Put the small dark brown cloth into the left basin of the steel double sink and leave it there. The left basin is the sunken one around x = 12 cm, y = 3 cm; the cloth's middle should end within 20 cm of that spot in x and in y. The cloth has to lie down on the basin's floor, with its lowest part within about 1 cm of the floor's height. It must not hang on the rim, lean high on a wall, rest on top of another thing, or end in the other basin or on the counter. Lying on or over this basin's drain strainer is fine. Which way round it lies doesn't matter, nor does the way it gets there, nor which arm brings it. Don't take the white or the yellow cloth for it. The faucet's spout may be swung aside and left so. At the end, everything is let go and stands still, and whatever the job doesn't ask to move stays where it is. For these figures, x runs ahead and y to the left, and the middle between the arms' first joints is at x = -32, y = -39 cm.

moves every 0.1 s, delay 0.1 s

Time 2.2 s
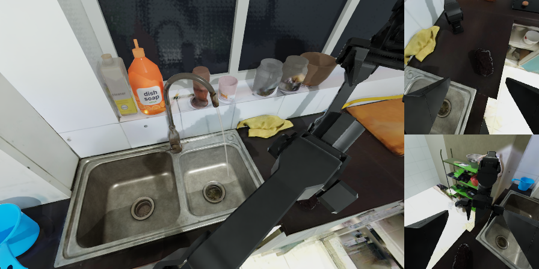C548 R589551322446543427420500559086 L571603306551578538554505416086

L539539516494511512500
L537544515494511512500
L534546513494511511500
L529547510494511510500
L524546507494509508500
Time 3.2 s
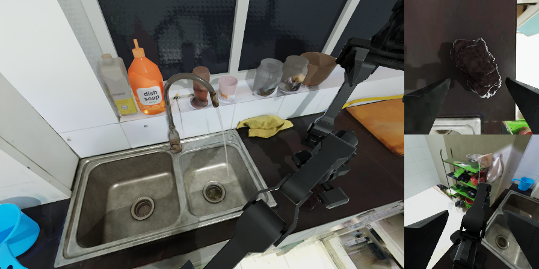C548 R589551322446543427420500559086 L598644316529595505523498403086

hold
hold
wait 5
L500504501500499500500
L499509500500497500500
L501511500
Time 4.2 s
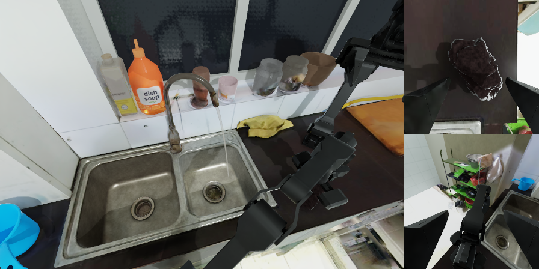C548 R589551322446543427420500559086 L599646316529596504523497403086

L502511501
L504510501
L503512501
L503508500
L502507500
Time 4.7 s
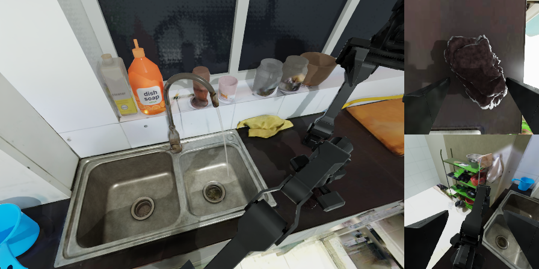C548 R589551322446543427420500559086 L600652316529596504525497403086

L502508500
L503508500
L503507501
L502506501
L502506501
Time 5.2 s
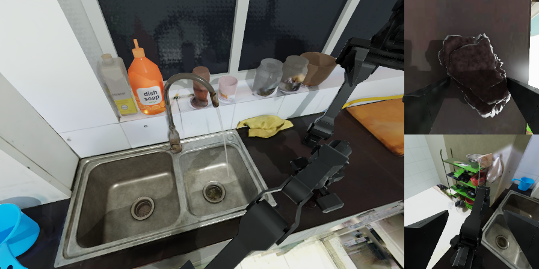C548 R589551322446543427420500559086 L601655316529596504524497403086

L502505500
L502505500
L502505500
L502504501
L502504500
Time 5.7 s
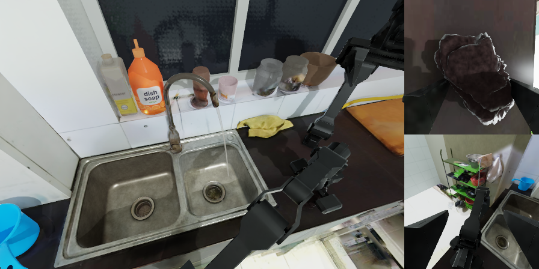C548 R589551322446543427420500559086 L602658316529596504525497403086

L501504500
L501503500
L501503500
L501503500
L501504500
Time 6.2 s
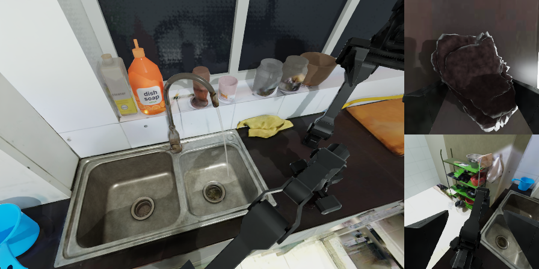C548 R589551322446543427420500559086 L602660317529596504525497403086

L502505500
L502504501
L501503501
hold
hold
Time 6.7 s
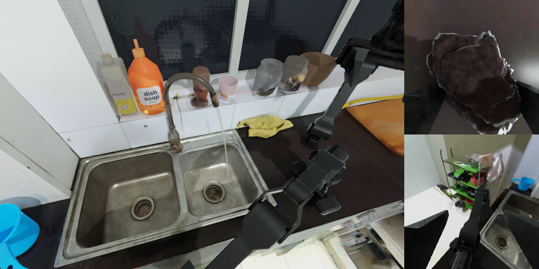C548 R589551322446543427420500559086 L603662317529596504524497403086

L500499500500500500460
L499500500500500501460
L500500499500500500460
L500500501501500500460
L500500500500500500460
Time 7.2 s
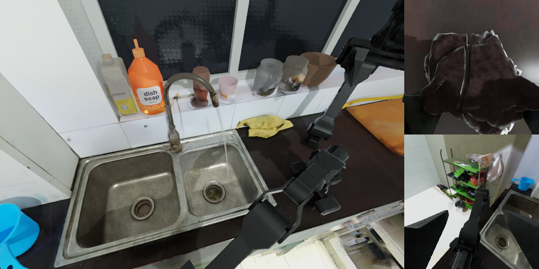C548 R589551322446543427420500559086 L603662317529596504525497403078

hold
hold
hold
hold
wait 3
L499494500501500500507
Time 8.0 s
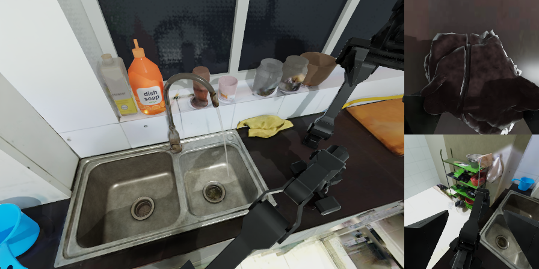C548 R589551322446543427420500559086 L603662317529596504525497403078

L498488499
L499486499501500499500
L498485498502499497500
L497485498503499497507
L496485498503499497500
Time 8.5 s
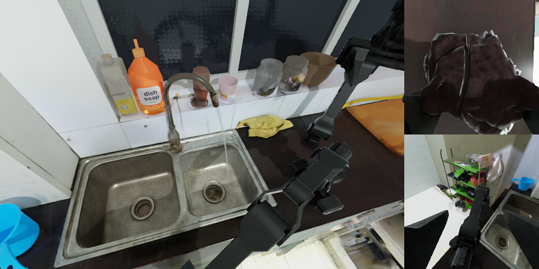C548 R589551322446543427420500559086 L602657316530595506525498403079

L495485498503499497500
L495485497504499497500
L494487496504499497500
L493487496503499497500
L492488495503500497500
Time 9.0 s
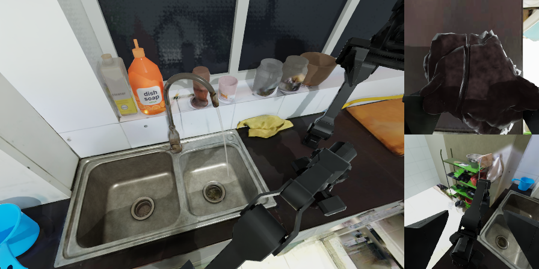C548 R589551322446543427420500559086 L600650314534593512526503404079

L492489495503499497500
L495493497
L498497499
L501498500
hold
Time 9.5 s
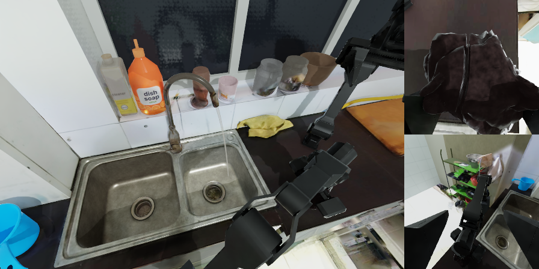C548 R589551322446543427420500559086 L597647313537592516527505404079

hold
hold
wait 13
L496500503
L488498510500497501500
L474496521499492501500
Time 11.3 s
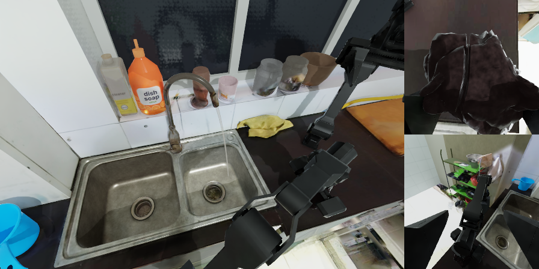C548 R589551322446543427420500559086 L597646313537592516528505404079

L460492530499487501500
L446490537499484501500
L433489539498481501500
L422489539497478501500
L411488535497475501500
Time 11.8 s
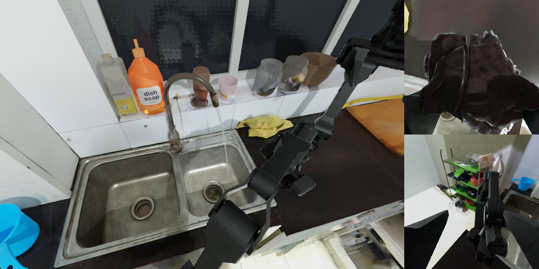C548 R589551322446543427420500559086 L572642329530593522551504414079

L403489529497474502500
L396489520496472502500
L393489509496471501500
L392491496496469500500
L396493485496469500500
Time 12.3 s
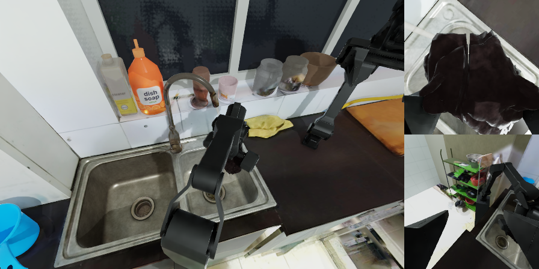C548 R589551322446543427420500559086 L522635339516595528585501448079

L400494475496469500500
L408495465496469500500
L417497457496470500500
L428498452496471499500
L439499450497473499500
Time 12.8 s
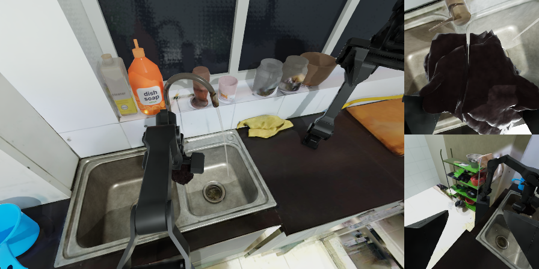C548 R589551322446543427420500559086 L480632326502596526600500494079

L450501450497474499500
L460502451497476499500
L469503455497479499500
L477502461498482499500
L484502469499486499500
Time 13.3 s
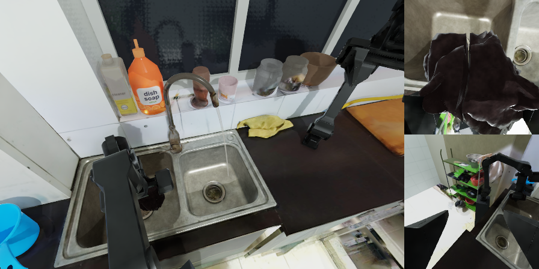C548 R589551322446543427420500559086 L456632302493598520593499536079

L490501477499490499500
L494501487499494499500
L498501494
hold
hold
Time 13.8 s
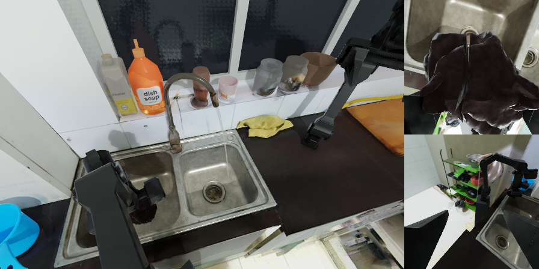C548 R589551322446543427420500559086 L451632292492598517586499551079

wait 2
L498501503
L492507511501501500500
L485515522501502501500
L478525531502503501500
L472533538502503501500
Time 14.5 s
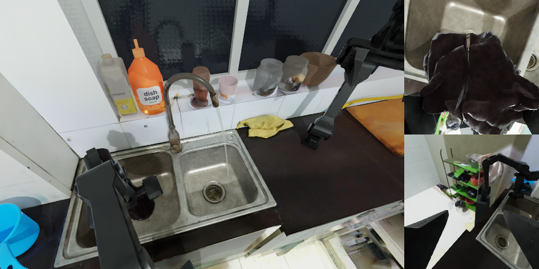C548 R589551322446543427420500559086 L448635296491598518587499550079

L468543541502503501500
L467551543502504501500
L469560541503504501500
L471566538503504501500
L475569532503504501500
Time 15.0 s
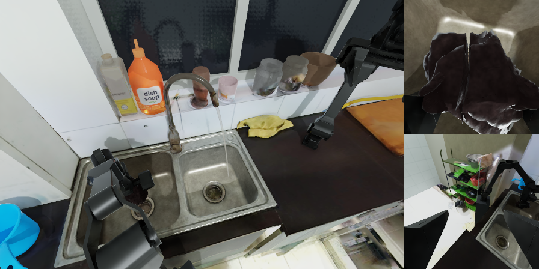C548 R589551322446543427420500559086 L432662317491597522590498544079

L479569526502504501500
L484567519502504501500
L489562513502503501500
L493552508502502501500
L496538505
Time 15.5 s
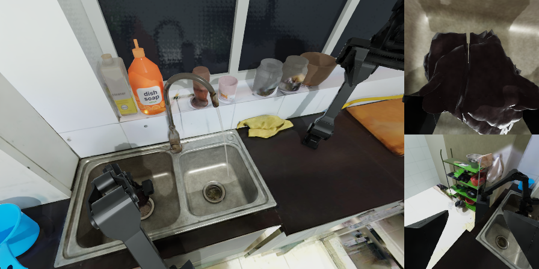C548 R589551322446543427420500559086 L424696326491596526592498538079

L498523502501501501500
L499509501
L500502501
hold
hold
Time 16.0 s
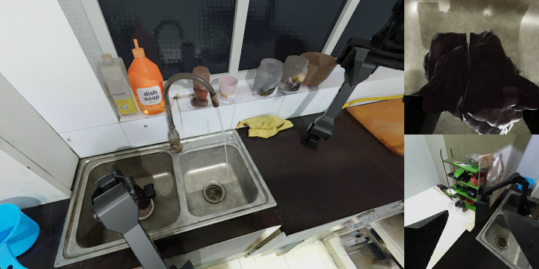C548 R589551322446543427420500559086 L424704327491596528593498537079

hold
L500503500
L499505500
L500506499
L500505500
L500506500
L499505500
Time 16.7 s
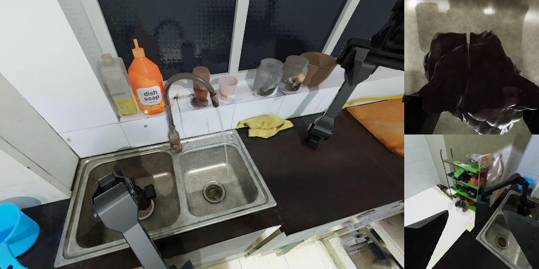C548 R589551322446543427420500559086 L424706327491596528593498537079

L500504501
L500504501
L500505500
L500503500
L500503500
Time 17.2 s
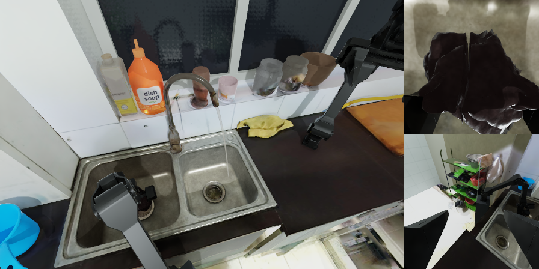C548 R589551322446543427420500559086 L424708327491596528593498537079

L500504500
L500505500
L500505500
L500504501
L500503500
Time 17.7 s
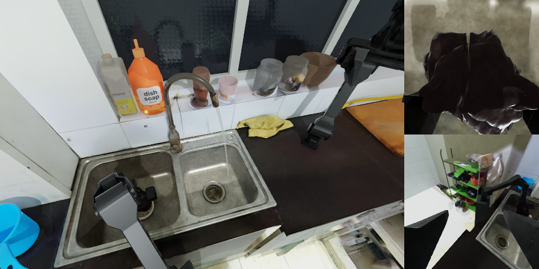C548 R589551322446543427420500559086 L424710327491596528593498537079

L500501500500500500514
L499500500500500500508
L500500500500500500506
hold
hold
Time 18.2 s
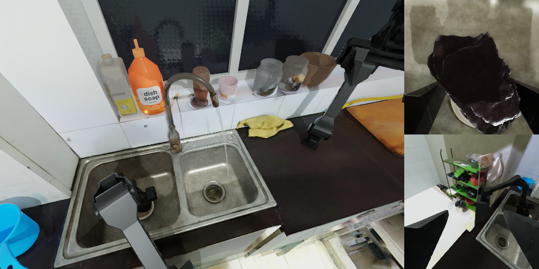C548 R589551322446543427420500559086 L424711327491596528593498537087

hold
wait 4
L500494500
L499478498
L498458494
L500442489
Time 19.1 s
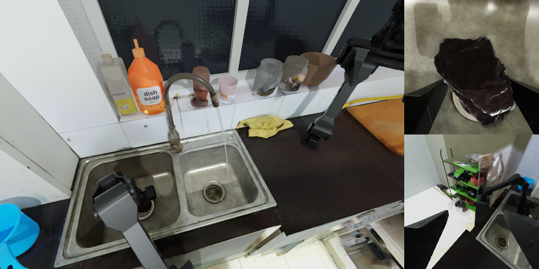C548 R589551322446543427420500559086 L424705326491596528593498537087

L503432483
L509430477
L512434473
L514444474
L513458478
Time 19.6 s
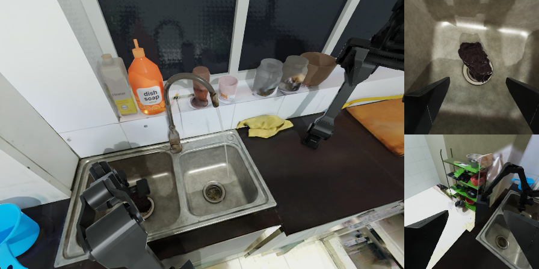C548 R589551322446543427420500559086 L426673317491596528593498537087

L509475485
L504491493
L501497499
hold
hold
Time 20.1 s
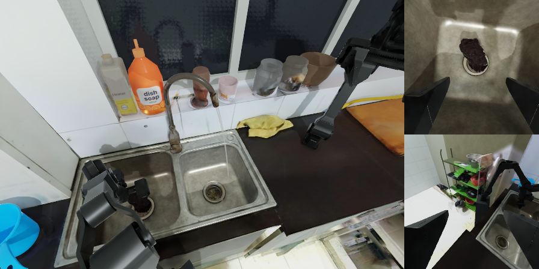C548 R589551322446543427420500559086 L429663312491596528593498537087

hold
hold
hold
hold
hold
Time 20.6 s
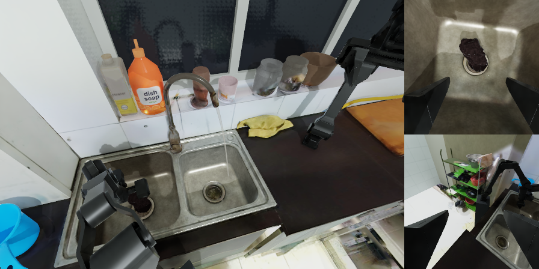C548 R589551322446543427420500559086 L429663312491596528593498537087

hold
hold
hold
hold
hold
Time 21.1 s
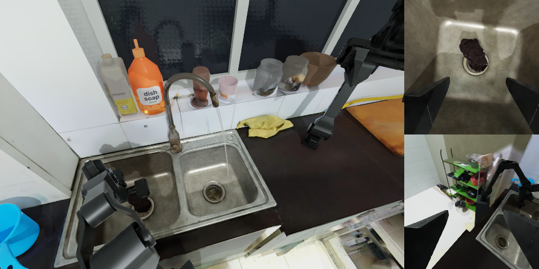C548 R589551322446543427420500559086 L429663312491596528593498537087

done
